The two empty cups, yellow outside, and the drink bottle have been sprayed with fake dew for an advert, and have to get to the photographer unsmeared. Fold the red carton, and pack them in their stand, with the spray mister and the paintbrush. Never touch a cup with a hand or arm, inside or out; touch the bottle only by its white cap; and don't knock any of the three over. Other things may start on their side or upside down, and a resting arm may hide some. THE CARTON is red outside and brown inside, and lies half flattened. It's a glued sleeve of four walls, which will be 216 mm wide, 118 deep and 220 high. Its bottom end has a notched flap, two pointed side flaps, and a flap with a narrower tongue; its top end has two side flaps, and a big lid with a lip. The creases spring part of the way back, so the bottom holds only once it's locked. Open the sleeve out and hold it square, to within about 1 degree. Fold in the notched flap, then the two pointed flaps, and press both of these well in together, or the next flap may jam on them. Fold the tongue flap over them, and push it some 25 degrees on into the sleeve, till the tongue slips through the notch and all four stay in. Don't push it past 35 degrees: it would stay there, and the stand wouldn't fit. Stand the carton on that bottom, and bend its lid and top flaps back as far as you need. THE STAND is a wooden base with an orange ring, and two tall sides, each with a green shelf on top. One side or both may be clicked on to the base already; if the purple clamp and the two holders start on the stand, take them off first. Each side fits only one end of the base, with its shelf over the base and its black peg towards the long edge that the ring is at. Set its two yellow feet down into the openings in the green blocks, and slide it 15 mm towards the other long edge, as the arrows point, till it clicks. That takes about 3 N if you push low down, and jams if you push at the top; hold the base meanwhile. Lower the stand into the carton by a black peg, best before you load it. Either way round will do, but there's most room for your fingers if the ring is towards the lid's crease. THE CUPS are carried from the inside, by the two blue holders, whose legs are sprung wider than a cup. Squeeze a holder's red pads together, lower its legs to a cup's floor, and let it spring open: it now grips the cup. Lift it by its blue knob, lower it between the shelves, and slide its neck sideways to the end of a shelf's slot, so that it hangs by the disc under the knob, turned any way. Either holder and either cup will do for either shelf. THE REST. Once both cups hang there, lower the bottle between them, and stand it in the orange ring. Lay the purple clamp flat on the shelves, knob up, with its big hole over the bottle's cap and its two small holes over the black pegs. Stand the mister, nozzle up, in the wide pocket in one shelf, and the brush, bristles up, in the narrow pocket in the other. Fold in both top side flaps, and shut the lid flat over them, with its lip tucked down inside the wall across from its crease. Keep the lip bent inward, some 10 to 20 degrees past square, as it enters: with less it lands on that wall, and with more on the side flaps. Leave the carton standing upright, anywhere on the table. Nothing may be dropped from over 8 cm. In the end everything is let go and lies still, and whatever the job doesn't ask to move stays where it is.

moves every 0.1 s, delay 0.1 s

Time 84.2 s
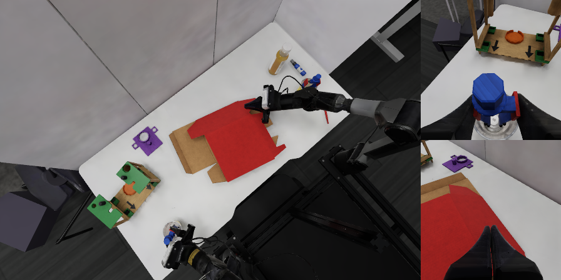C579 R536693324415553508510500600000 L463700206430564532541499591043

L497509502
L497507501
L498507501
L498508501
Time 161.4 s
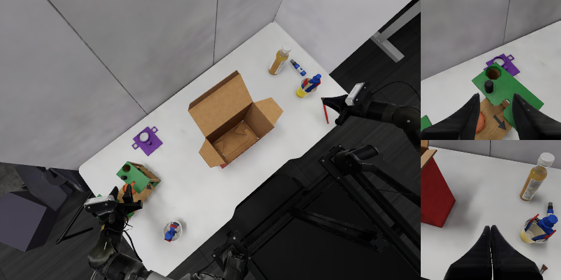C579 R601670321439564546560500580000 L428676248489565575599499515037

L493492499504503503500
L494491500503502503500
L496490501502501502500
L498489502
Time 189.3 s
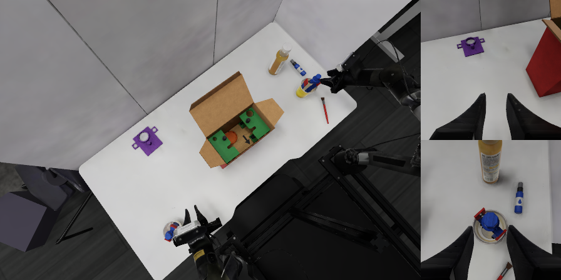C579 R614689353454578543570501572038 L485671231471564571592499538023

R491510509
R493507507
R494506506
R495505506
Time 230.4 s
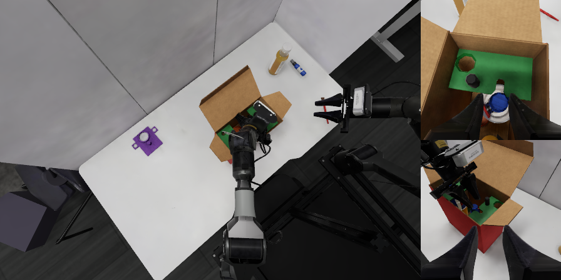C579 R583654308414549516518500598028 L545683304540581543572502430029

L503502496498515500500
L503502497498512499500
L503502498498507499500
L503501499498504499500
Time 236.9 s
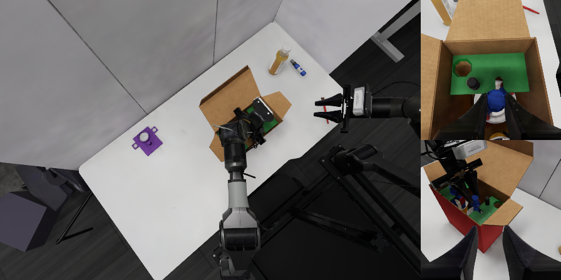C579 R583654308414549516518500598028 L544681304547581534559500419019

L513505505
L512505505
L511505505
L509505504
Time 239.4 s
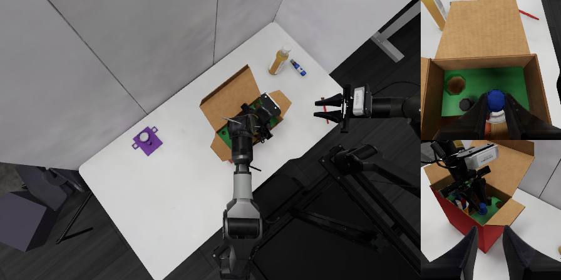C579 R583654308414549516518500598028 L551683308548581533559498419019

L503501501
hold
hold
hold
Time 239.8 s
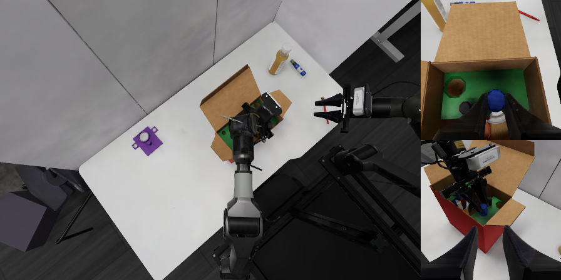C579 R583654308414549516518500598028 L551683309548581533559498419019

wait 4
L500501499500500499514
L500501499500500499509
L500501499500500500506
hold
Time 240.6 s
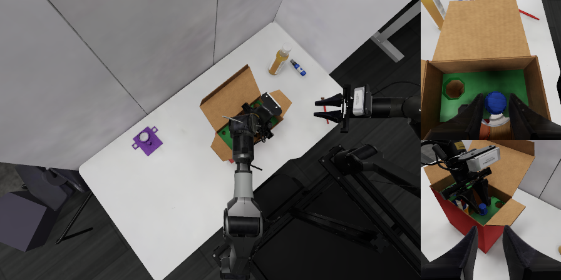C579 R583654308414549516518500598028 L551683309548581532559497419029

L500498500
L500498500
L500498501
L500497501
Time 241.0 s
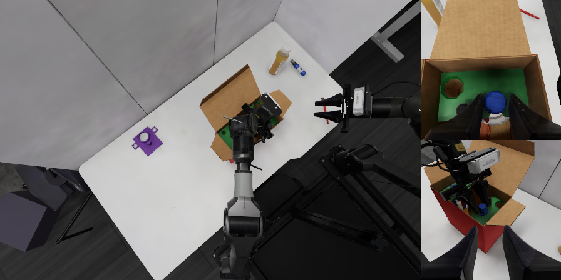C579 R583654308414549516518500598028 L551684309548582532559497419029

L500496500
L500497500
L500497500
L500497500
L500498500
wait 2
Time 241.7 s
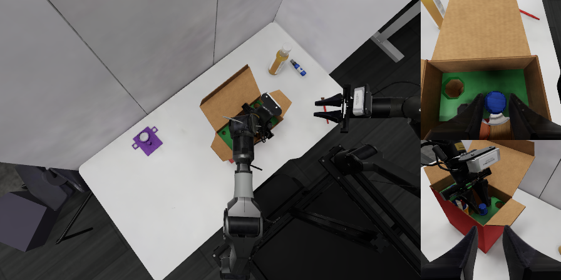C579 R583654308414549516518500598028 L551684309548581533559498419029

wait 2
R499501508499503498500 L499495500
R499503515498505497500 L498490499
R500505530497509495509 L496481498502500499500
R500506540496512494509 L494476496502499499500
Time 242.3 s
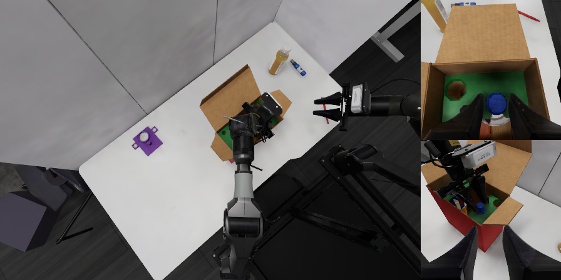C579 R583654309415550516519501598028 L552682309548581534559498419029

R500506541496512494505 L493476495502498499500
R501507543497513494513 L492476494502498499500
R502508544497514494513 L490477494502497499500
R502508547497515494506 L488477493502497499500
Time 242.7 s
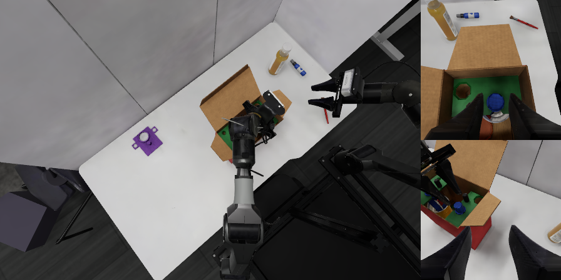C579 R582657322422558523532505595046 L551674308549579538560502420029

R502506535499511496500 L491484495
R503505535500511496514 L485487493500496499500
R503506538500511496514 L479490491499494499500
R503508545499513495507 L473488489500492499500
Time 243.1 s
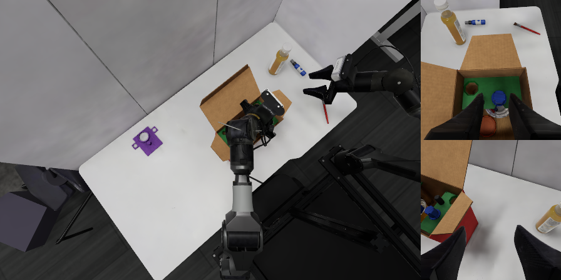C579 R583661332428563528542507591056 L548667307548577543562505422029

R503505535500511496500 L479492492499494499500
R503506535500511496500 L474493490500492499500
R503507538500511496500 L467493488500490498500
R502509544500512496500 L461492485500488498500
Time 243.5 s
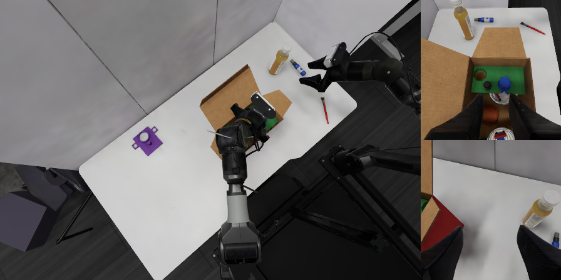C579 R583665345436568535553507584063 L539663304545576547568504427029

R502506534501509497500 L470493490500491499500
R503506534502510498500 L470494488500490499500
R503508537502510497500 L468495484500489498500
R503510544502512497500 L463494480500487498500
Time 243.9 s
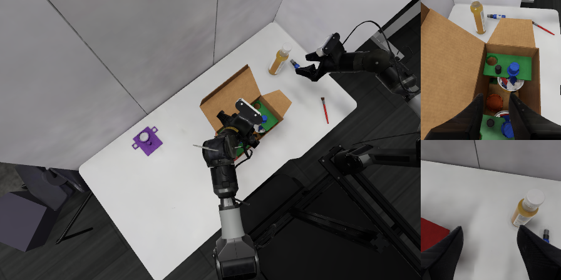C579 R583669356442571540562506579063 L529660299541575552576504435029

R503506534503510498500 L470495486501490498500
R503506533503509498500 L472496484501489498500
R503506534503509498500 L470497479501488498500
R503509539503510498500 L466496475500487498500
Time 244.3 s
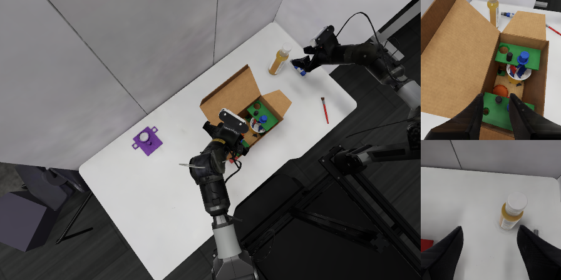C579 R584674367449573545569505572063 L519658293535574558583503445029

R503506530503508498500 L473497482500490499500
R503502523504506499500 L474498480501489499500
R502499519504505499500 L473500475501487498500
R501499519504504500500 L469500470501485498500
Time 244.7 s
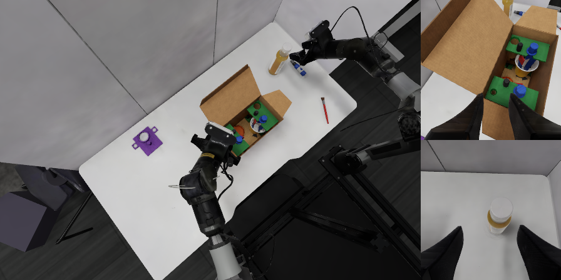C579 R584678375454575548575503567063 L510656285529573562589503455029

R501498515504503500500 L476500478501489498500
R501497511503502500500 L478501477501488498500
R501494507503502500500 L477503472501487498500
R502493506503502500500 L474504467501485498500
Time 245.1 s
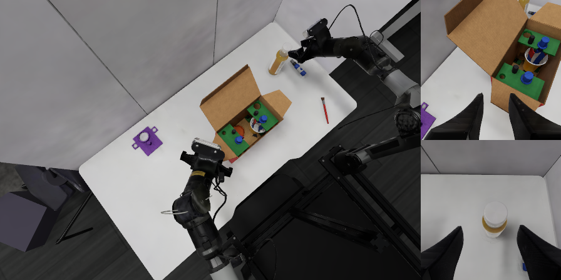C579 R584679378456575550576502565063 L502655276521571567595503468029

R502494505503501500500 L480503476500488499500
R501494505503501500500 L482505475501488499500
R500494504 L482507470501486499500
R500496503 L479509465501484499500
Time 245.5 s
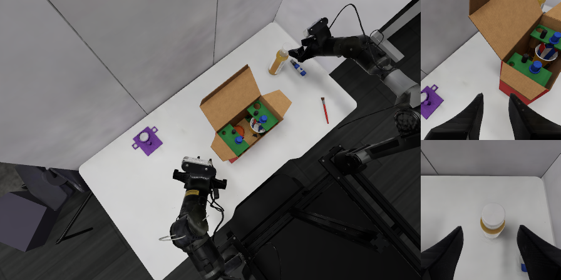C579 R585679379456574551577501564063 L496656267512570571598502481029

R500497501 L481511463501483499500
L483512462502482498500
L485513464502483498500
L487515465502483498500
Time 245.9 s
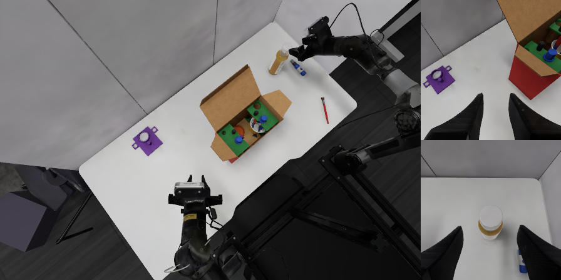C579 R585678380457574552577500564063 L491658255500569573600503497029

L488517464502483499500
L490517467502484499500
L492516472502486499500
L494515477501488499500
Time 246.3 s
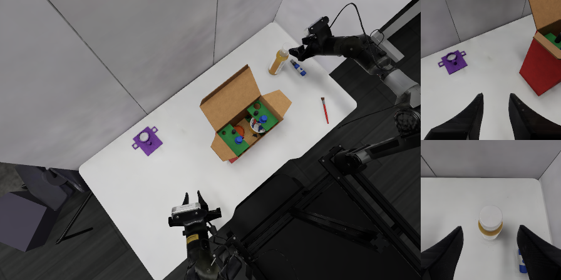C579 R585678380457574552577500564063 L487663243487567573599501516029

L495513481501489499500
L496511484501491500500
L496510487501493499500
L496508490500494499500
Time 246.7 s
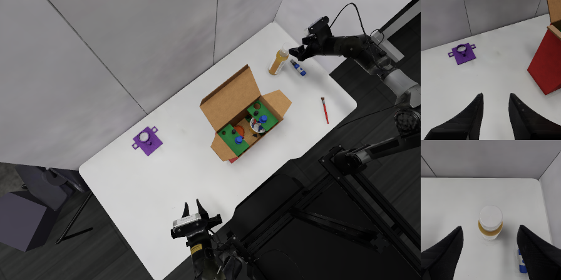C579 R585678380457574552577500564063 L486667236477565573596501529029

L497507492500495499500
L497507492500496500500
L497508491500495500500
L497508492500495499500
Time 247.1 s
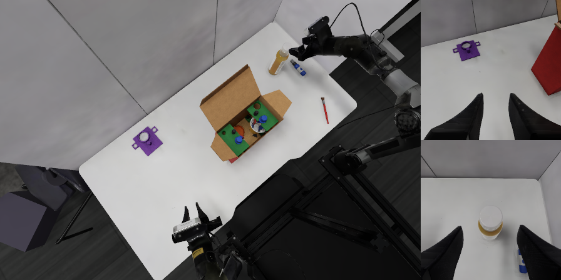C579 R585678380457574552577500564063 L486669233474564572594500534029

L498506494500496499500
L498504496
L498503498
L498503499
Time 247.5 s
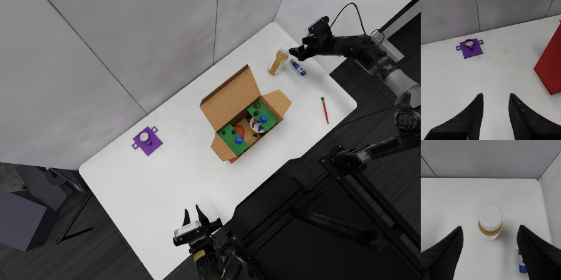C579 R585678380457573552577500564063 L486670231472564571593501536029

L498502499
L498502499
L498502499
L499502500
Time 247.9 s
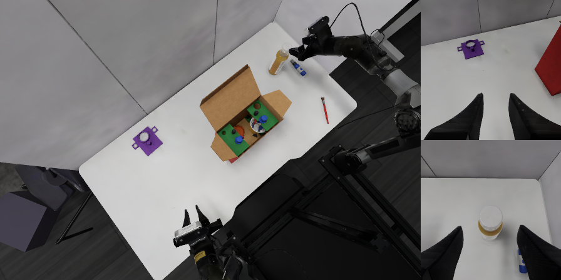C579 R585678380457573552577500564063 L486669231471563572593501537029

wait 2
R499503502
R497506504
R493513509
R490519513500499500500
R491518510
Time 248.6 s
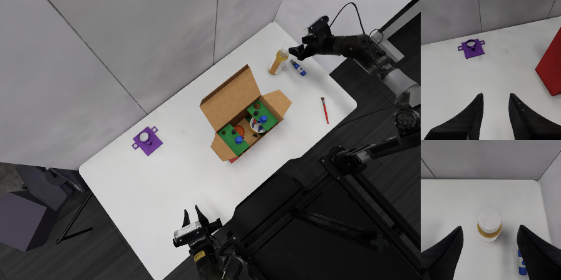C579 R584679381457573553577500563063 L485670231471564571593501538029

R491518509
R491515508
R491515509
R492513507
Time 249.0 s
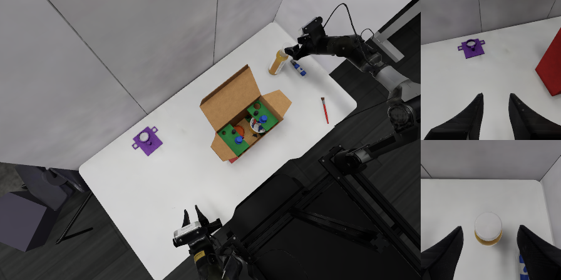C579 R583683384457573553577500563063 L485670231471564571593500538029

R493512506
R493511505
R493511505
R493511504
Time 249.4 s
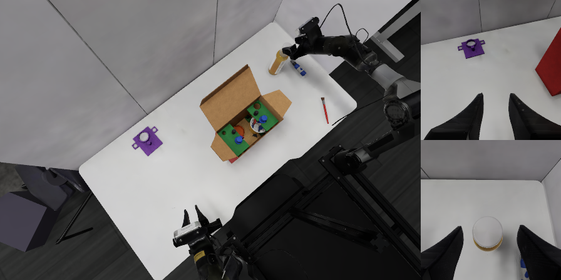C579 R581686386457573553577500563063 L485670231471564571593500538029

R493510504
R494510504
R495508503
R496507502
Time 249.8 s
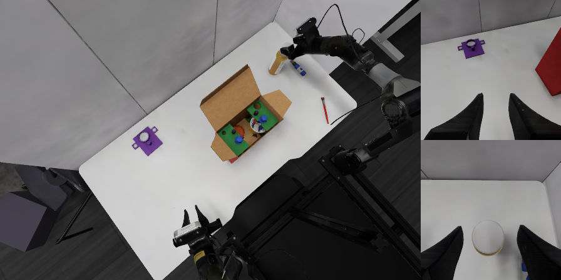C579 R580687387457573553577500564063 L485670231471564571593500538029

R496506501
R497505501
R497505500
R498505500
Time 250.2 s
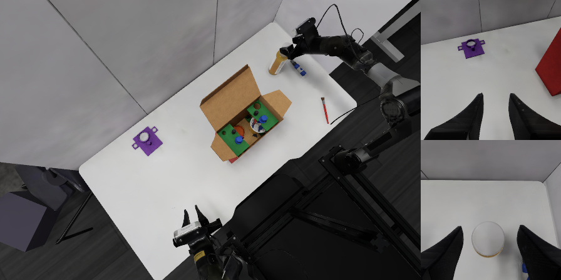C579 R580688387457573552577500564063 L485670231471564571593500538029

R498503500500499500460
R499502500500499500460
R500501500500500500460
R500501500500500500463
